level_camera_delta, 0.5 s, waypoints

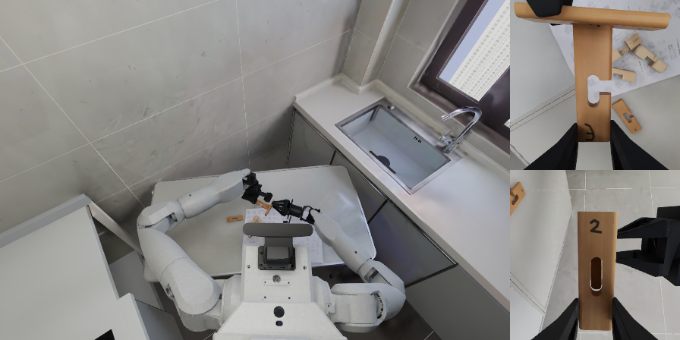R 69 1274 630, -94 1 33, 0 -100 2, 27. L -31 1257 646, 13 99 -4, -43 2 -90, 27. Camera 1445, -2 83 55, 100 2 0

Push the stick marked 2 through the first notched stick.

R500500500500500500473 L506502498498502497473
